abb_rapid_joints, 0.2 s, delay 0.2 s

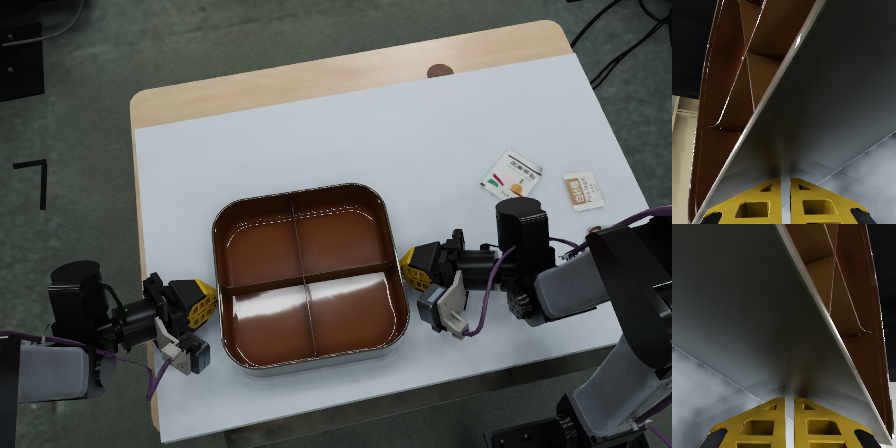R joints 3 102 20 39 -57 -105, 281 -155 32, 35 86 -37, 49 17 86, 0. L joints -8 106 27 36 59 106, 294 126 36, 26 -90 -35, -45 21 -87, 0. Camera -3 8 852, 41 -9 -91, -21 -98 0
T_ROB_R: MoveAbsJ [3.5,101.5,20.0,38.9,-56.8,-104.9], vmax, fine, tool0;
T_ROB_R: g_MoveTo 0.0;
T_ROB_L: MoveAbsJ [-8.1,105.6,27.0,36.4,59.0,105.9], vmax, fine, tool0;
T_ROB_L: g_MoveTo 0.0;

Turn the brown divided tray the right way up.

T_ROB_R: MoveAbsJ [1.4,97.3,21.6,27.6,-56.9,-108.9], vmax, fine, tool0;
T_ROB_L: MoveAbsJ [-6.7,102.4,28.9,25.2,57.4,109.5], vmax, fine, tool0;
